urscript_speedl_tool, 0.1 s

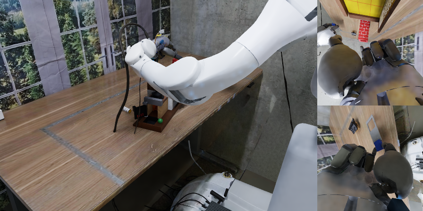R 364 488 1177, 28 80 54, 87 2 -49, 19, tips -67 -145 228, -65 -175 228, -38 -144 129, -10 -143 128, 2 -156 117. L 83 338 1072, 57 77 29, -32 -12 94, 67, tips -74 125 224, -73 205 225, -30 148 125, -9 148 127, 6 160 114. Camera 550, 0 48 88, 100 0 0

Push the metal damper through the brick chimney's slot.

speedl(in_tool([-0.004, 0.007, 0.005, -0.03, 0.00, -0.02]), a=5) # right
rq_move(243) # right
set_thumb([0.000, 0.000, 0.000]) # right
set_index([0.000, 0.000, 0.000]) # right
set_middle([0.000, 0.000, 0.000]) # right
set_ring([0.000, 0.000, 0.000]) # right
set_little([0.000, 0.000, 0.000]) # right
speedl(in_tool([0.000, 0.000, 0.000, 0.00, 0.00, 0.00]), a=5) # left
rq_move(69) # left
set_thumb([0.000, 0.000, 0.000]) # left
set_index([0.000, 0.000, 0.000]) # left
set_middle([0.000, 0.000, 0.000]) # left
set_ring([0.000, 0.000, 0.000]) # left
set_little([0.000, 0.000, 0.000]) # left
